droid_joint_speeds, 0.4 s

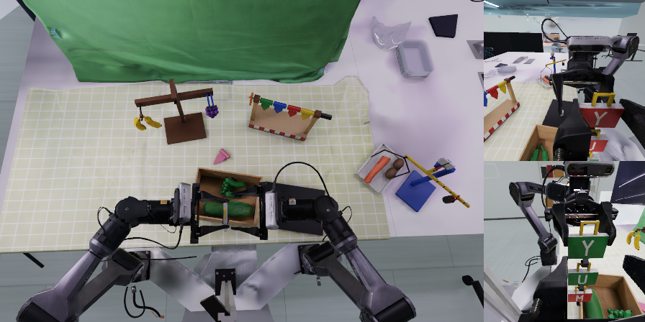R joints 21 56 -39 78 57 -95, 123 -31 301, 4 98 -22, 100 -4 -1, 79. L joints -35 58 -45 -85 56 95, 113 2 329, -2 -99 -16, -100 2 2, 55. Camera 22 1 1045, 30 -7 -95, -4 -100 6

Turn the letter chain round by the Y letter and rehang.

[-0.26, -0.07, 0.08, -0.36, -0.24, 0.41, 0.14, 0.00, 0.04, 0.01, -0.02, -0.26, -0.03, 0.54]
